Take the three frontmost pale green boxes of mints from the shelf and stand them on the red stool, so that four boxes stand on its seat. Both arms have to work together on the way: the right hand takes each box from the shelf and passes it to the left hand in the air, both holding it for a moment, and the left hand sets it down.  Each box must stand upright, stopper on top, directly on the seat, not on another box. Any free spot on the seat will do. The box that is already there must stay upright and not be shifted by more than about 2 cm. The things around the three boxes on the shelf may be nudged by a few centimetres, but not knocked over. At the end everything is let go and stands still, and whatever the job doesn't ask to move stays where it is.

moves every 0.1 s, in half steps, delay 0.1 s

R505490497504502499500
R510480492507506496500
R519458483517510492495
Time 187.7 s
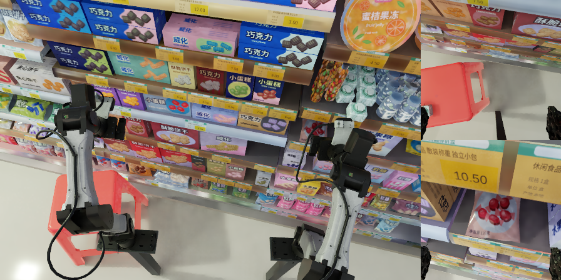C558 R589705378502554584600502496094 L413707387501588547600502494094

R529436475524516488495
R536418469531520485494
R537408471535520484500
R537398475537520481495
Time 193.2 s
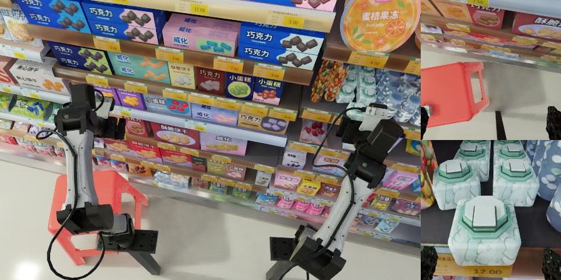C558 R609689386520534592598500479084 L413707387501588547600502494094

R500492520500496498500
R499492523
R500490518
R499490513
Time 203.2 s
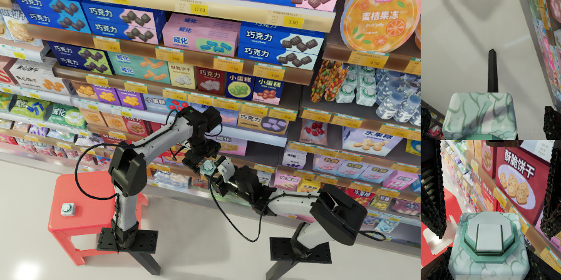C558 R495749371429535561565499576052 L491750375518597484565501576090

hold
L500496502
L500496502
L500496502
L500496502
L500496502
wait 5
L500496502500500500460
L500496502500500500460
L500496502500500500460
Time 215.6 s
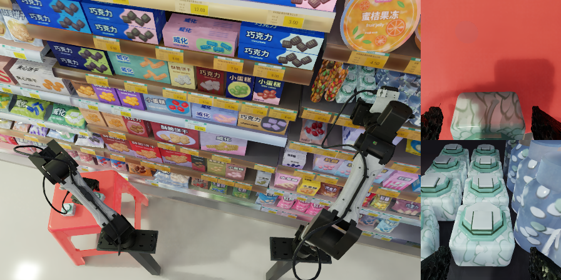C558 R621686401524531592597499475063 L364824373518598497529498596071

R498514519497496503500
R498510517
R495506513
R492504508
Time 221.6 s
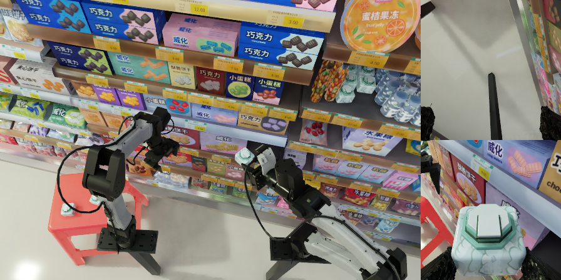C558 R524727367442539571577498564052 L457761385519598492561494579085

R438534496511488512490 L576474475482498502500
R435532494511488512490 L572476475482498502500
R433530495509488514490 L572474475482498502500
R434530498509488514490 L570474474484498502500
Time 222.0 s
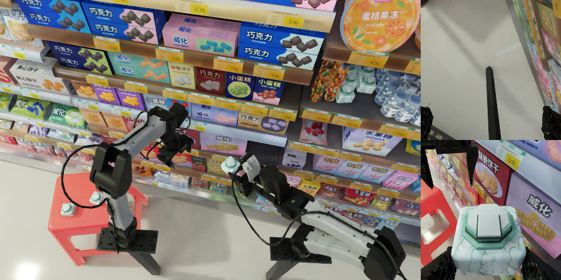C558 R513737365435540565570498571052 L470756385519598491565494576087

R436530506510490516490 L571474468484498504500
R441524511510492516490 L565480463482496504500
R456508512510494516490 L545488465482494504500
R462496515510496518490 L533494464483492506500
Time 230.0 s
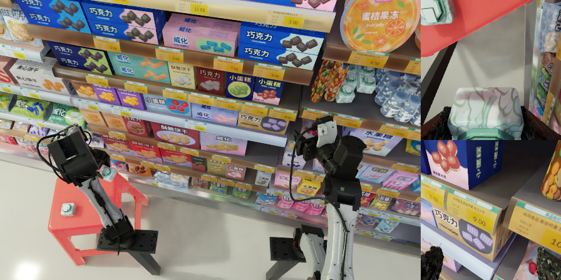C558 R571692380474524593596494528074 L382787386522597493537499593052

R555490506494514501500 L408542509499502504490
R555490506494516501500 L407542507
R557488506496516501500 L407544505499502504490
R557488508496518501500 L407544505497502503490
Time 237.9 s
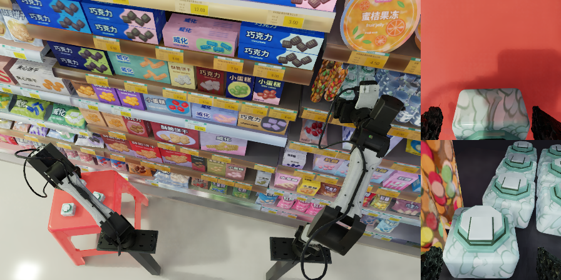C558 R606688406496533594600500504074 L340824389520598496531498595071

R500500500500500500460 L498496500
R500500500500500500460
R502500500500500500460
R502502500500500500460
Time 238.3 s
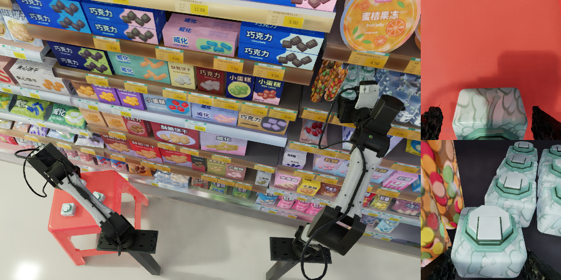C558 R605688406496533594600500504052 L339823390519598496531498595071

R500502500500500500460
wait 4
R501492496502502500490 L500488500
R500482492505502497490 L500474500
R502468473509504494490 L502446500
R501454457512508491490 L506422499
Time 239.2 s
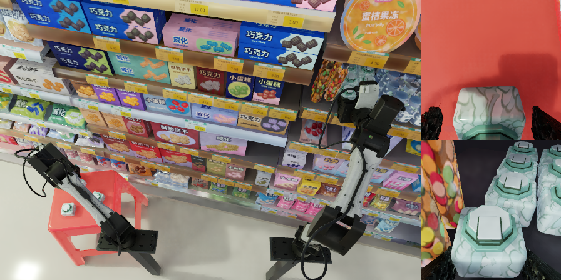C558 R605688406496532595600500504052 L338821390518598497531497595071

R498452435516510490490 L525414494
R495464421514512491490 L542416488494502493500
R486484419512510491490 L570436482492504492500
R477496427511508493490 L589452484490506490500
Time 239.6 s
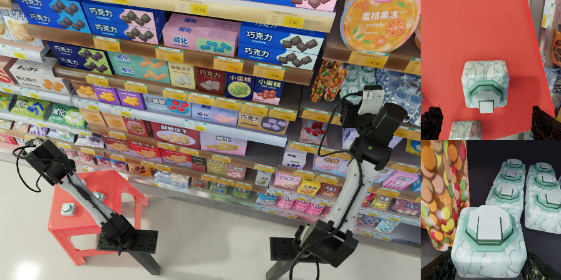C558 R604681395502524597600495499052 L340807391516599499531496595071

R467502434509504494490 L599464484490508490500
R464500438511502493490 L592466490492506494500
R457504444509498494490 L584466491495506495500
R452512449507496494490 L579466495
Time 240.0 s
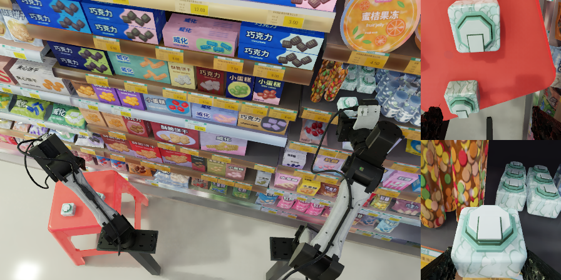C558 R598681384504519598600491498052 L356800388520598493535500594071

R444520461502490498490 L576466499500504498500
R436530471498484498490 L576468501500504498500
R431540483490478502490 L575468504500504500500
R430554491485476505490 L576470501500504500500
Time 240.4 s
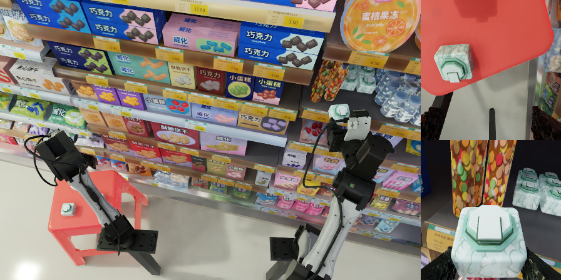C558 R589681379497515599599489505052 L369794387520598492538500592071

R431558495483476506490 L578468499500504498500
R431562495481476506490 L578468499
R431560493482476504490 L578470499500504498500
R435558492482478504490 L579470497
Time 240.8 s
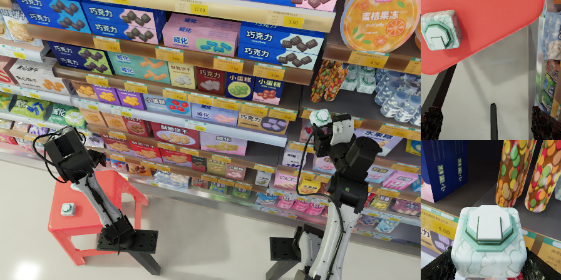C558 R576687378480521596597492522052 L381788387520598492542499591071

R439558491484480502490 L581470496497504497500
R441558493484482502490 L583470494495502497500
R443558492484484502490 L584470489493502495500
R445558492486486501490 L586470483490502494500
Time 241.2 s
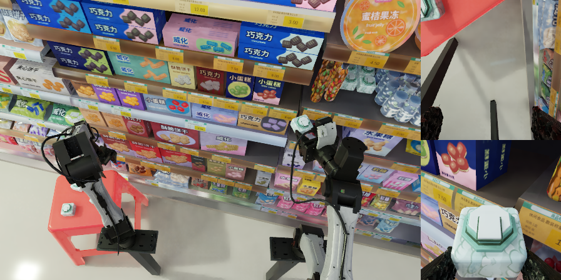C558 R564694377465525590593494537052 L394782388518598493545498589071

R447558491488488503490 L587470478490502494500
R449556493488490503490 L586470474488502494500
R452548495492492502490 L588470474488502494500
R452540496496494501490 L586470474487502495500
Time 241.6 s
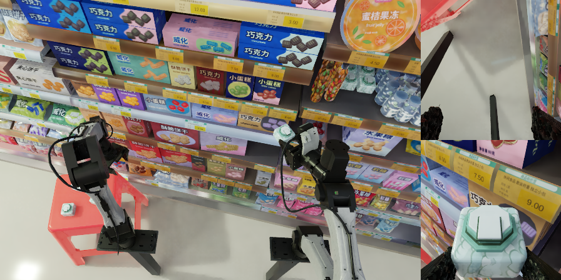C558 R553703375454532583587498549052 L407777388518598494549496587071

R452538496498494502490 L586472472487502495500
R454538496500496502490 L586472472487502495500
R456536498502498502490 L586472470487500497505
R456536498504498501490 L586472470485500497505
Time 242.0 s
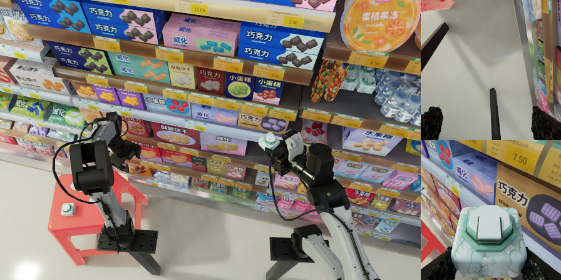C558 R543711373446535577582500558052 L421772388519598493553496585073

R456534498505500503490 L584472473485500497505
R456534498507500503490 L583472475485500499500
R456532498507502505490 L580468482489500498500
R457530499507502505490 L579462488492500500500
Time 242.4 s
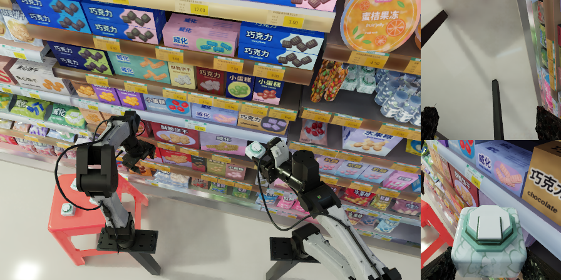C558 R533719369440536571576500565052 L435769385519597488556499583078

R457528501507502505490 L581460494494500499506
R456530504507502505490 L581460494494500499506
R454532504507502505490 L580462492494502499506
R453536502505502505490 L580464490492502502500
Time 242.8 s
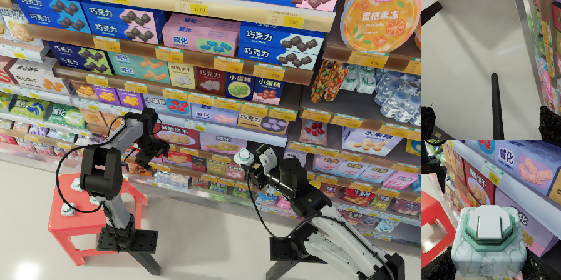C558 R524726367435535568572500569052 L448763384520597489559497581084

R453534500505502505490 L580466490492502502500
R451530501508500506490 L580470490490500502500
R451526501508500506490 L577478489489500505500
R449526503508500508490 L577484489487500505500
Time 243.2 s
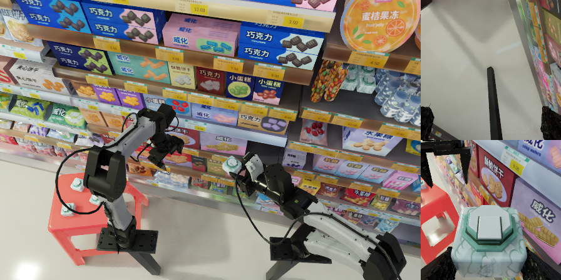C558 R514735364432537563567499574052 L462756384521597491562494578086

R448526508508500508490 L577488489485502505500
R447528510508502508490 L578488491487502507500
R447526518508502508490 L577488485487502507500
R451520521508504510490 L571490480487500507500
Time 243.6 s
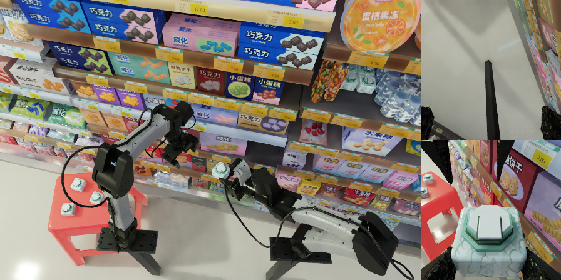C558 R505743364429538559563499577052 L476752383521597490565494576086

R466506522508506510490 L549498481487498507500
R474498522509506512490 L536504480488498509500
R479496523508506510490 L530508479488498509500
R479502523506506509490 L530508479488498509500
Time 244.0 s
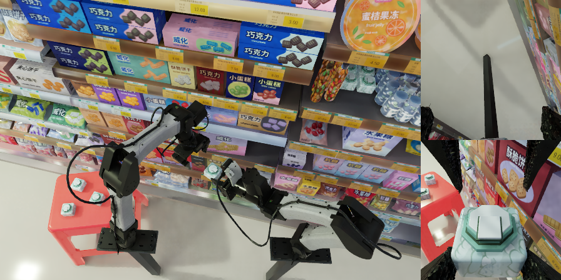C558 R500747366428536559563499578052 L484749380521597489565495576086

R482502520504506507490 L529508481490498508500
R484494518506506507490 L523510485490498508500
R487486515506506509490 L514512491492498508500
R487482515506506509490 L514514491492500508500
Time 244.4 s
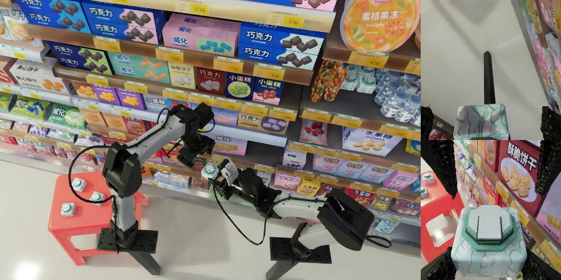C558 R498750368428537559563499578052 L488748378521597488565495576086

R487482515506506507490 L514514491492500508500
R487486517504506507490 L516512490492500508500
R486486518504506507490 L516512488492500508500
R486482518506506507490 L514514491492500508500
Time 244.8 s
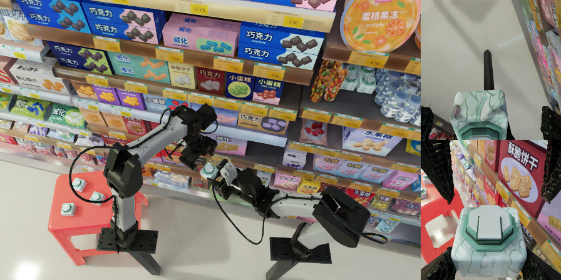C558 R497752368428537559563499578052 L490747376521597488565496576086

R487476517506506507490 L509516494492500508500
R489474515506506509490 L505516497492500508500
R491474514506506507490 L504516499494500508500
R492478512506506507490 L504516499494500508500
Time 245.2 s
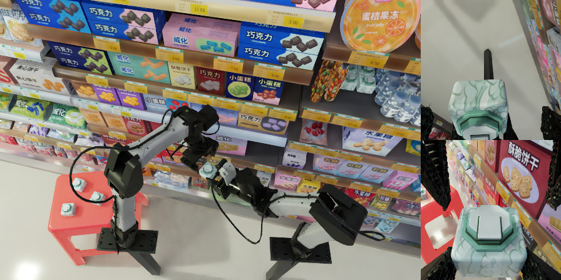C558 R496752369428536559563499578052 L490747376521597487565496576086

R492480512504506507490 L504516499494500508500
R494482512503506505490 L502516500493500506500
R497488507503504503490 L500510498495500505500
R499492504
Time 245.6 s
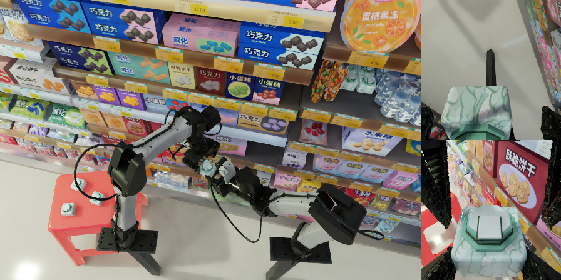C558 R495749371428533561564499576052 L491750375518597484565500576086

hold
hold
hold
hold
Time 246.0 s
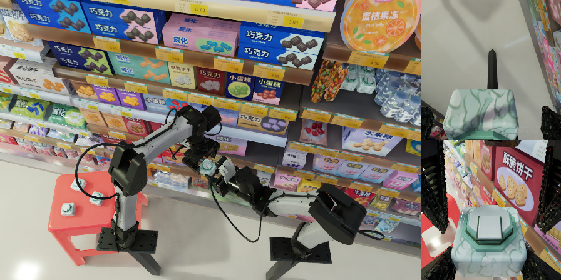C558 R495749371428533562565499576052 L491749375518597484565501576086

hold
L500500502500500500460
L500500502500500500460
L500500502500500500460
L500500502502500498460
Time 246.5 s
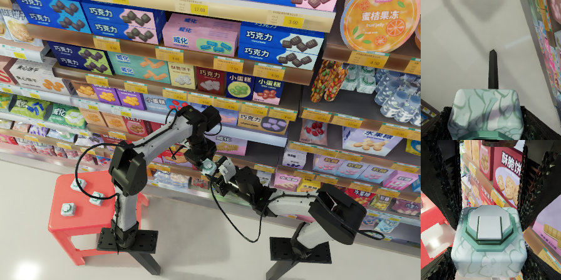C558 R496749371429532562566499575052 L491749375517597484565501576052

L500500502502500498460
L500500502502500498460
hold
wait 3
R500502498500500500519
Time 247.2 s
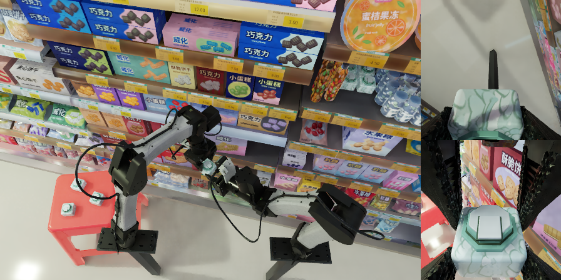C558 R496749371429532562566499575052 L491749375517597484565501576052

R500502498500500500519
R500502498500500500518
R502504498
R502506500
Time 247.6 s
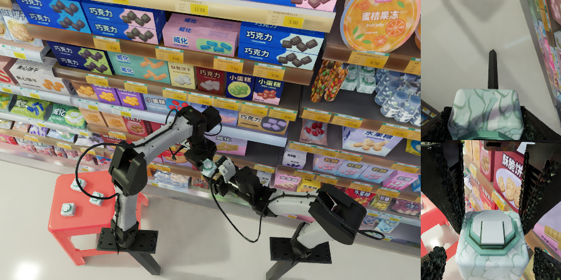C558 R495748371429532562565499576070 L491750375517597484565501576052

R502506500
R502506500 L500496498
R510500492 L489498507
R517492486 L479500515
R535476472 L457504526
R550466460 L437510539502500500490
